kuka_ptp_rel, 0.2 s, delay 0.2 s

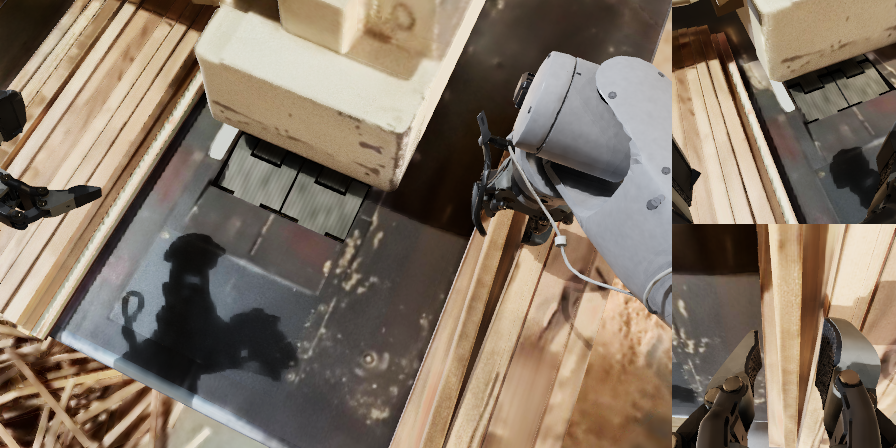R joints 16 -86 -12 -57 17 49 78, 512 -8 118, 8 1 -100, 6 -100 -1, 38. L joints 95 -72 -148 -118 14 -50 -72, 355 444 207, 89 -38 -26, -39 -92 -1, 121. Camera 207 72 764, 31 14 -94, 41 -91 0

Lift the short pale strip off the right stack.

R: PTP_REL {A1 -0.11, A2 -0.07, A3 -0.02, A4 0.01, A5 0.05, A6 0.04, A7 -0.07}
R: GRIP(37.5)
